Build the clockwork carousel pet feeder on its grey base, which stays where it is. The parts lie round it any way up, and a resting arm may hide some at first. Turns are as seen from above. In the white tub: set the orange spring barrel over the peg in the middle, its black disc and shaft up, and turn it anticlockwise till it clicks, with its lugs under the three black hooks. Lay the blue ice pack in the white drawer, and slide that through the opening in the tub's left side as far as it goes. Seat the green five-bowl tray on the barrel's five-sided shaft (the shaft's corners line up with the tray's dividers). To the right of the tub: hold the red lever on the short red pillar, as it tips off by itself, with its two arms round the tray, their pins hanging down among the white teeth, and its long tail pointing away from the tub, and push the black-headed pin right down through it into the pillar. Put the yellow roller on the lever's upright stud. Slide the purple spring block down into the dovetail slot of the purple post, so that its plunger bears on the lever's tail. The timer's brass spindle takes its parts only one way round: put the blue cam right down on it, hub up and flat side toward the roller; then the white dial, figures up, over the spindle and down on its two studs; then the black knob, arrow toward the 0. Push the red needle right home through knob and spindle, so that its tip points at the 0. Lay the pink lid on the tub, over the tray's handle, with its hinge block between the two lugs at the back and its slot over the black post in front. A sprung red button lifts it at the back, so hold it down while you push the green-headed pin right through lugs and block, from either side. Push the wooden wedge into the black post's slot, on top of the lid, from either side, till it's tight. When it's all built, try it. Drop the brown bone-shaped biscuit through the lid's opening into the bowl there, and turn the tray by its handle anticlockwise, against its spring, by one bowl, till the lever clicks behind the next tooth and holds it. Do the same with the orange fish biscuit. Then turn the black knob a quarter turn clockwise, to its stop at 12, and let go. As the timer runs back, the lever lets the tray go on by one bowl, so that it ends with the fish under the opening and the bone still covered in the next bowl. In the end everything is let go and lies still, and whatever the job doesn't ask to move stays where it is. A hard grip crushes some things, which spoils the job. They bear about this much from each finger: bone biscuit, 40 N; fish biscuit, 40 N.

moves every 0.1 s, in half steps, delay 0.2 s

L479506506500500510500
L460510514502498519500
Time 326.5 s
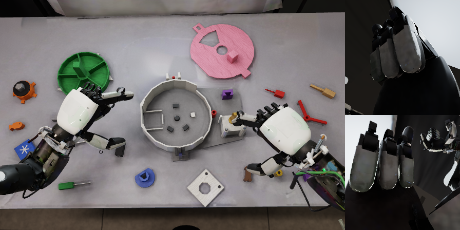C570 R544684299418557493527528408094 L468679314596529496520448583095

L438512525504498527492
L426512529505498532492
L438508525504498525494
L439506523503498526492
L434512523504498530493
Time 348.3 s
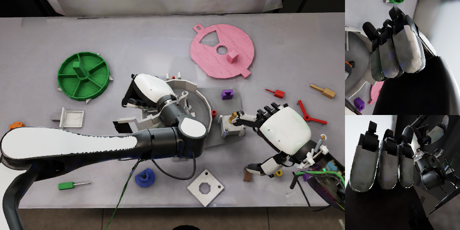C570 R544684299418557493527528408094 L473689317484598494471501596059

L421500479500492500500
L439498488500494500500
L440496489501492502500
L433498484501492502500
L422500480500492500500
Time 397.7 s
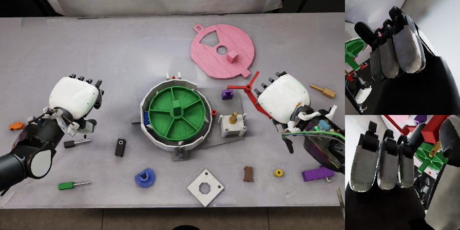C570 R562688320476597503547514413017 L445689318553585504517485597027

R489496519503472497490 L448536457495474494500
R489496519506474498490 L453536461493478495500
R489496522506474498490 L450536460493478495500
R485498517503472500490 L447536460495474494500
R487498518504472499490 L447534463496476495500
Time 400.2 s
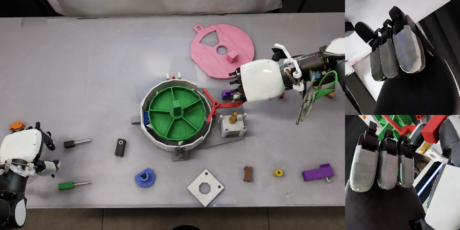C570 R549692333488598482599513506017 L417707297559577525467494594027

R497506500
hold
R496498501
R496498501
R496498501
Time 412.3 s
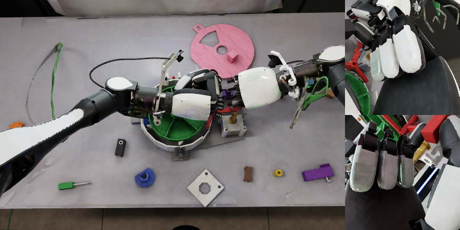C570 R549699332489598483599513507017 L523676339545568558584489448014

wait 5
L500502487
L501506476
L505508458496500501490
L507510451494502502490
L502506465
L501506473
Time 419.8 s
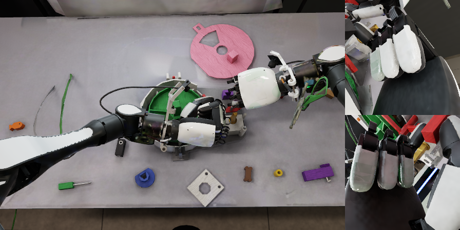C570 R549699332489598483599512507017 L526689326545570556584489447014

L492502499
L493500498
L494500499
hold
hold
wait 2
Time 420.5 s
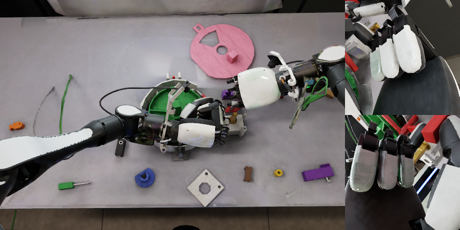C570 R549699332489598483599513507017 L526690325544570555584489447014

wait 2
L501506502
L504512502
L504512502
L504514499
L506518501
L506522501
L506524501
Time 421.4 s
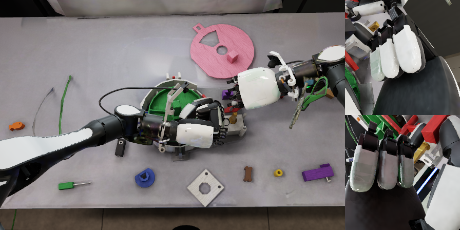C570 R549699332489598483599512507017 L526690325546569555583488445014

L506516501
L506508501
L506502501
L504500502
hold
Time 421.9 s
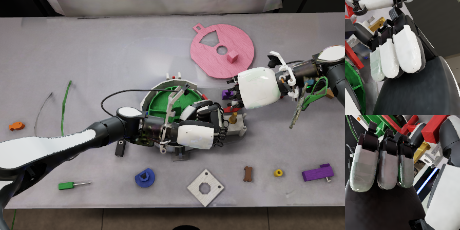C570 R549699332489598483599513507017 L526694325545571555584489446014

L504498502
L506498501
L504500499
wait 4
R500500500499500498516 L503498500499500498515
R499500498499500498516 L503498500499500498515
R500500500500500500512 L502500499500500500511
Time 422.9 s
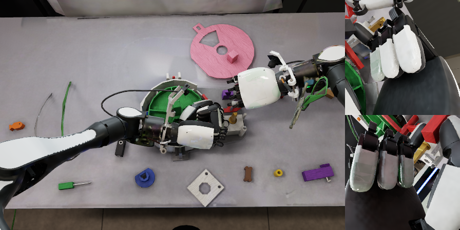C570 R549699332489598483599513507017 L526694326545570555584489446014

R502502499500500500508 L498498501500500500507
R503504497499500498506 L495496504500500500506
R503504497499500498505 L494496505500500500505
R502504499499500498505 L495498504503500500505
R502502499500500500505 L497498503502500499505
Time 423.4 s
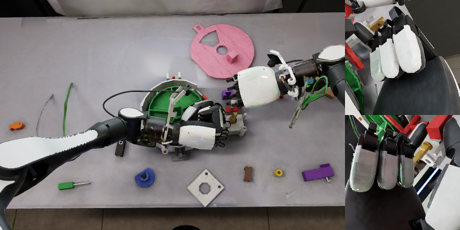C570 R549699333488598483599513507022 L527695325545571554584488446019

L491488495500498500505
L486478488
L479458484500498500505
L476442483500498500505
L478426495499498498519
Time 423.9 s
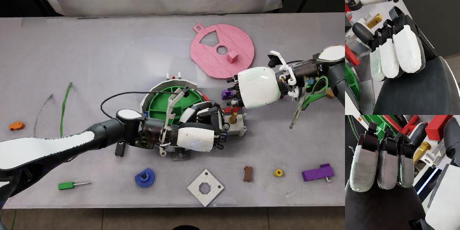C570 R549699332488598483599513507022 L525692322544571554584489446019

L481418505497498497519
L485426510500496497515
R501492502 L486426511500496497524
R501484502 L489424512496496498522
R503476503 L490414516497496497517
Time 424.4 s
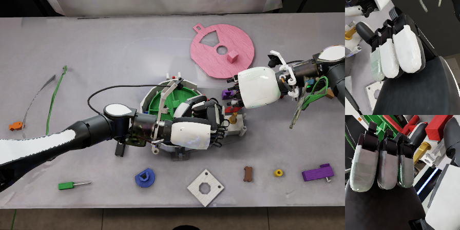C570 R549699332488598483599513507022 L523678321545573552584485448033

R504482505 L491438515502496496511
R506480501 L490440513502498496522
R507476497500500497500 L490434510496498498521
R507470497 L493416513497496497516
R507478502 L493440513502496496510
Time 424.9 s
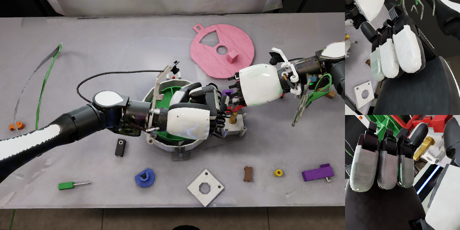C570 R549695332489598482599513507023 L521662323545575548585481450056

R516482485505500496508 L487454518495494494518
R523484468508496494508 L482458525484492493517
R533488445508494491511 L481478533481490489513
R541496436508496488510 L480508539479490486509
R536502446507498489508 L483526529481492492507
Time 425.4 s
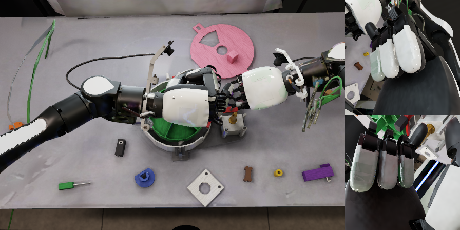C570 R552691327492599486599509510026 L519649327548576543585471456071

R536506446507496489507 L486536527479492493505
R535508438508496488506 L487540528476490489505
R534508437507496489505 L488542530476490489505
R535512436507496489505 L485546533477490490505
R537516434508496488505 L485544533477492490500
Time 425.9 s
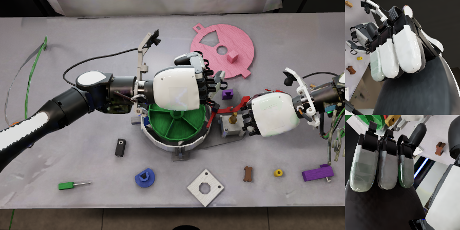C570 R559693314501600492599501515030 L515657333551579533585459468073

R537516431507496487505 L485544533477492490500
R538516429506496485500 L484546534476490489500
R537516431507496487500 L483548537474488487500
R532512441504498489500 L487544531478490489500
R526510453501500492500 L489540527480492491500
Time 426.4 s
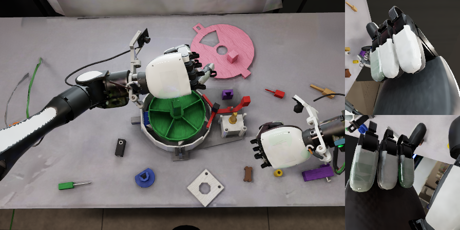C570 R567697298511599502597489522031 L510668342556580520583445487073

R519506469502500493500 L490536523482494491500
R517504476502500493500 L492530522487494493500
R513502482 L494526518488494494500
R510502487500500497500 L497518513491496495500
R507502492 L498514510492496496500
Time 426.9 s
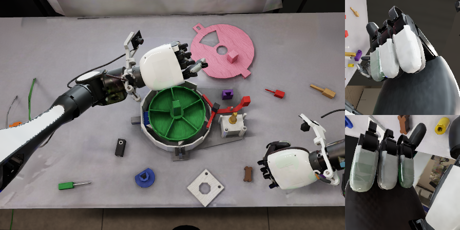C570 R571699290516599505596484523031 L507676348561579511579439500073

L498512510495496497500
L496512511495496497500
L496514511492498496500
L496512511492498496500
L498508510
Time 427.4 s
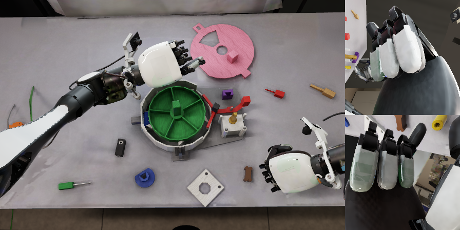C570 R571699289517599504596483523031 L506679350563577508577437506074

L499504506
hold
hold
hold
hold
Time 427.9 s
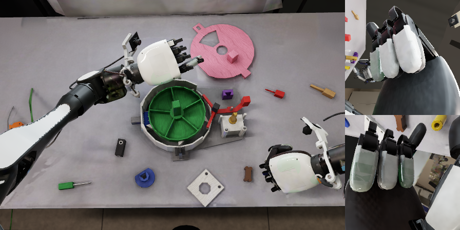C570 R572699289517598504596483523031 L505680351563577507577436508074

R492510493
R485518484
R482528478
R483532475
R487528480
R494524487
R498520494
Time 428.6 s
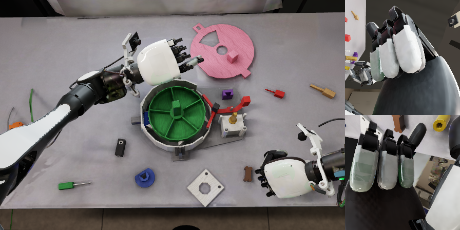C570 R569704286517598506596482522031 L505680351563577507577436508074

R499520496
R502518499
R502518499
R502518499
R499516498
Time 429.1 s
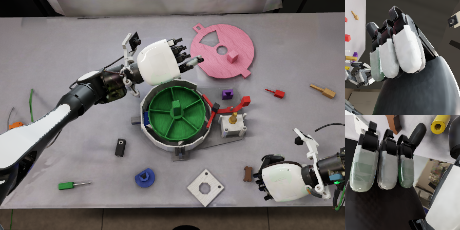C570 R569708285517598505596483522031 L505680351563577507577436508074

R499510498
R497506500
R498504501500500500466
R498502501500500500466
R499502498500500500481
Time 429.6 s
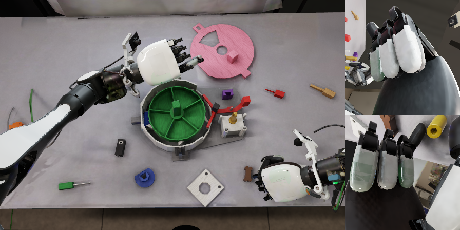C570 R569710285517598505596482522023 L505680351564577507577436508074

R497502500500500500487
R499502498500500500487
R500502500500498500487
hold
hold
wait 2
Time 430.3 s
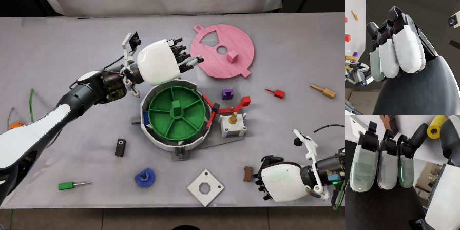C570 R569710285517598505596483523016 L505680351564577507577436508074

R497484500
R496468501
R492450509501498502490
R491440518503496503490
R485440533504492505490
R478444543504490502490
R469448553505486503490
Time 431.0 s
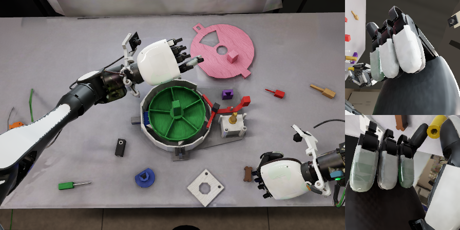C570 R567701286516599503595484526016 L505680351564577507577436508074

R463450563507484505490
R475468543504490505490
R467468545504488505490
R466460550500484503490
R449444574504480505490
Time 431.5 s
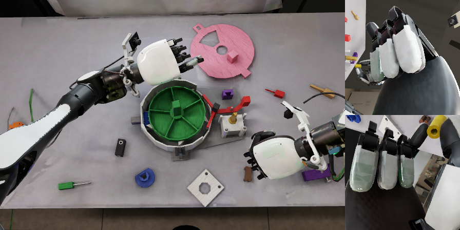C570 R561693296516599505592484534016 L505680351564577507577436508074

R444440581504478505490
R446448574504478505490
R451456563501482504490
R459462554500484503490
R458482557500482503490
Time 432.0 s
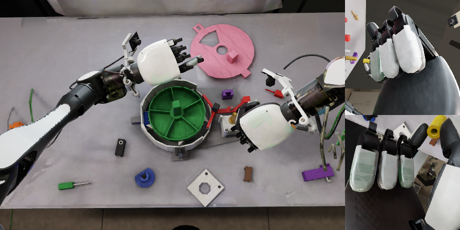C570 R549681313512599509587485547016 L505680351564577507577436508074

R455502559500482503490
R469510538500488500490
R479526519497492500490
R489536509497492500490
R496544508
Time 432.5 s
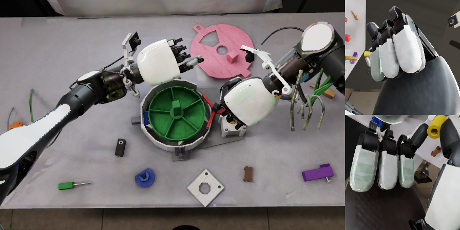C570 R541680324508599511581487557016 L505680351564577507577436508074

R495536507497496500490
R498522504
R500516503
R502516499
R503518497
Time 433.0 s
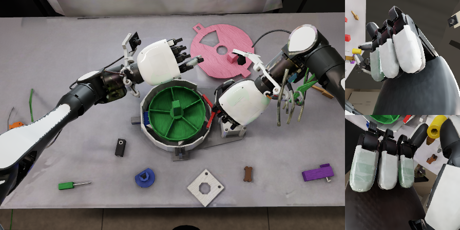C570 R539687327509599511580486559016 L505680351564577507577436508074

R504516499
R504514502
R504512502
R504510499
R504510499
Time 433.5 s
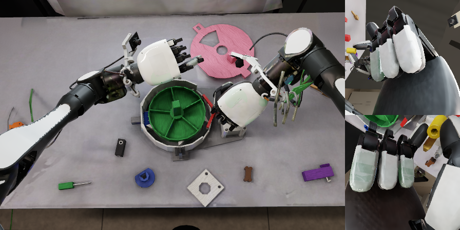C570 R539691327509599511579486560016 L505680351564577507577436508074

R504506499
R504502499
R504500499
R504498499
R506498498
